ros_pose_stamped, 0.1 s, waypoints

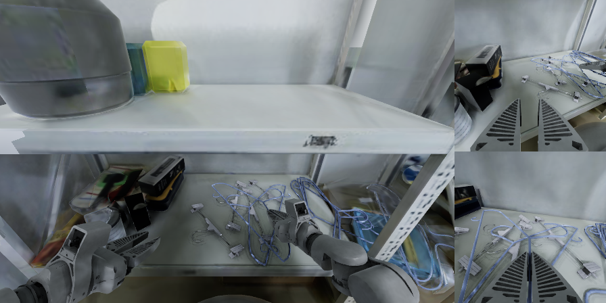R 524 -144 62, 84 25 -49, 28 -96 0, 5. L 350 234 159, 78 -33 -53, -38 -92 1, 35. Base. Camera 34 23 617, 87 0 -50, 0 -100 0
right_pose: {position: {x: 0.5243, y: -0.1437, z: 0.0621}, orientation: {x: -0.853, y: -0.123, z: -0.502, w: 0.072}}
right_gripper: {position: 0.0047}
left_pose: {position: {x: 0.3500, y: 0.2342, z: 0.1585}, orientation: {x: 0.859, y: -0.169, z: 0.475, w: 0.096}}
left_gripper: {position: 0.0348}
base: {forward: 0.0000, left: 0.0000, turn_left: 0.000}

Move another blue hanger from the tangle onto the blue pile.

right_pose: {position: {x: 0.5162, y: -0.2121, z: 0.0653}, orientation: {x: -0.863, y: -0.016, z: -0.505, w: 0.006}}
right_gripper: {position: 0.0000}
left_pose: {position: {x: 0.3496, y: 0.2335, z: 0.1584}, orientation: {x: 0.860, y: -0.168, z: 0.472, w: 0.094}}
left_gripper: {position: 0.0347}
